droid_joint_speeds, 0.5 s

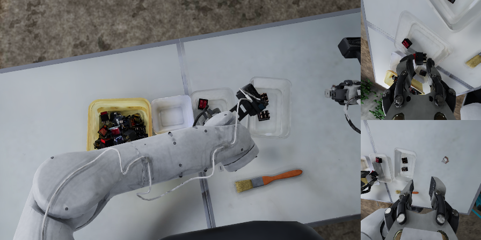R joints -74 -9 69 -103 2 17 54, 406 -413 184, 36 17 -92, -5 -98 -20, 41. L joints 11 -102 17 -66 22 24 -62, 395 -124 103, 33 -5 -94, -85 -45 -28, 29. Camera 204 2 1078, 22 -4 -97, -18 -98 0

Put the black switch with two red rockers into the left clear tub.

[-0.01, 0.04, 0.02, 0.04, 0.04, -0.06, 0.01, 0.66, 0.10, -0.03, -0.03, 0.10, 0.10, -0.08, 0.04, 0.87]
